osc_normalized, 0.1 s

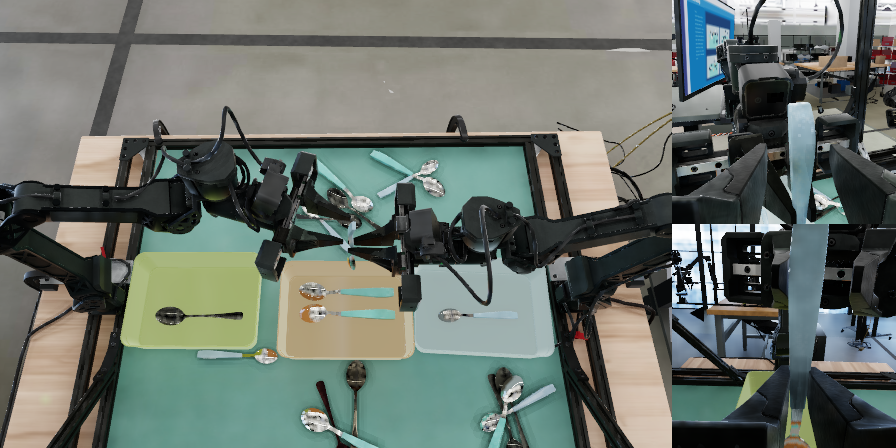R -3 -31 306, 1 100 -1, 100 -1 0, 9. L 4 -6 354, -30 -95 1, -95 30 0, 33. Camera -290 -16 1016, 42 2 -91, 0 -100 -2

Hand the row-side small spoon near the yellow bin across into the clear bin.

[0.000, 0.000, 0.000, 0.000, 0.000, 0.000, 1.00, 0.008, 0.027, 0.028, 0.000, 0.000, 0.000, 0.15]
